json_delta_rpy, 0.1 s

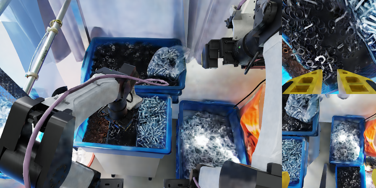R 272 -219 324, 48 -2 -87, 0 -100 2, 94. L 210 82 73, 0 1 -100, -58 -81 -1, 18. Camera -87 9 710, 55 0 -83, 0 -100 0

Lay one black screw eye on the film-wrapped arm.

{"left": {"position": {"x": 0.7, "y": -0.7, "z": -5.0}, "rotation": {"roll": -0.1, "pitch": -0.1, "yaw": 0.0}, "grip": 0.18}}
